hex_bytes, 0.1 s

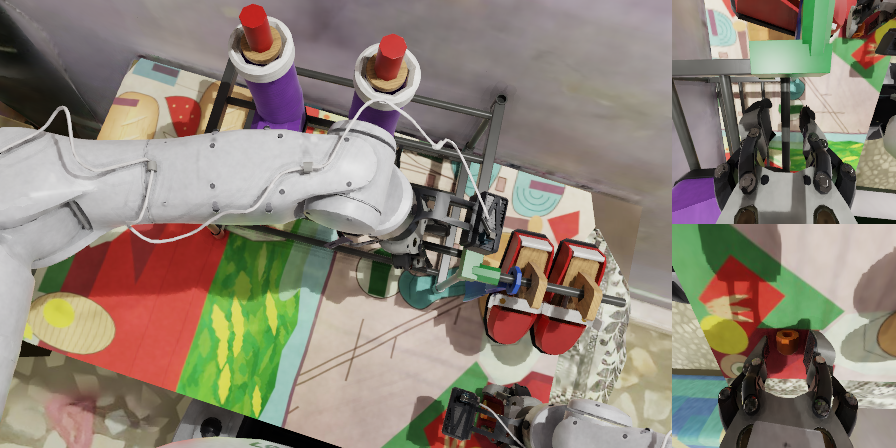R 253 943 -100, -24 97 7, 29 0 96, 50. L 126 749 139, 46 88 -12, -25 -1 -97, 35. Camera 960, 0 98 22, 100 0 0

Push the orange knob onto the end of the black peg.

7F78058017E97FD7F9EAD8007F280081580480BFFF
